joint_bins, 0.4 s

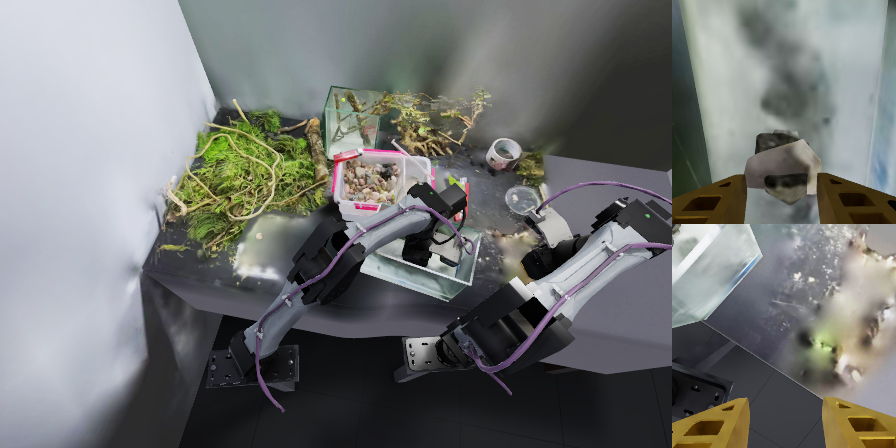R joints -61 75 76 -89 -16 -81, 139 -387 218, 26 9 -96, 35 -94 0, 32. L joints -59 134 118 -68 7 55, 229 -189 70, -6 -15 -99, -91 41 0, 32. Camera -104 45 891, 47 -3 -88, -7 -100 0

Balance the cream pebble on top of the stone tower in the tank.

128 128 128 128 128 128 89 128 127 127 129 128 128 84
